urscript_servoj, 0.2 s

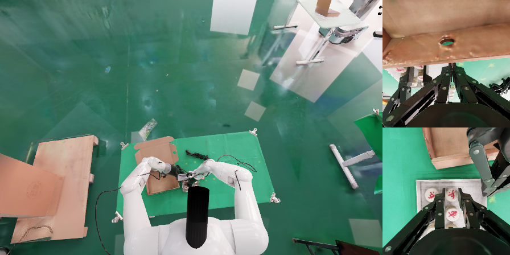R joints 90 -79 -86 65 -105 -55 50, 346 46 20, -1 38 -93, 100 1 0, 24. L joints -91 69 79 -40 81 59 173, 410 56 25, 1 -45 -89, 100 2 0, 2. Camera 55 0 1442, 48 -2 -88, -7 -100 -2
servoj([1.5777, -1.3840, -1.5050, 1.1332, -1.8352, -0.9660, 0.8758]) # right
rq_move(193) # right
servoj([-1.5937, 1.2060, 1.3776, -0.7009, 1.4144, 1.0237, 3.0141]) # left
rq_move(251) # left

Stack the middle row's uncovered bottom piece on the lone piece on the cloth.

servoj([1.5912, -1.3758, -1.5052, 1.1631, -1.8365, -0.9793, 0.8990]) # right
rq_move(203) # right
rq_move(255) # left
